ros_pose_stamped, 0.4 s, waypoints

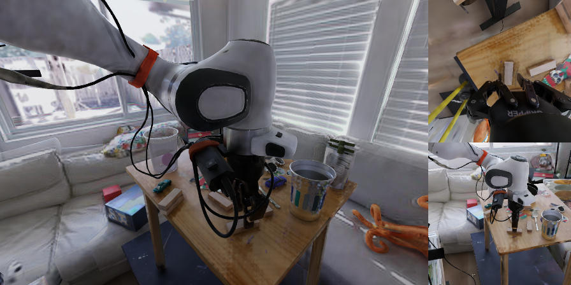R 482 -179 36, -1 0 -100, 43 90 0, 47. Camera 203 -382 355, 64 67 -38, 71 -70 -3
pose: {position: {x: 0.4815, y: -0.1795, z: 0.0359}, orientation: {x: -0.222, y: -0.975, z: 0.000, w: 0.003}}
gripper: {position: 0.0472}

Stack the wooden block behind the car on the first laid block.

pose: {position: {x: 0.4853, y: -0.1577, z: 0.0608}, orientation: {x: -0.377, y: -0.926, z: 0.000, w: 0.000}}
gripper: {position: 0.0464}
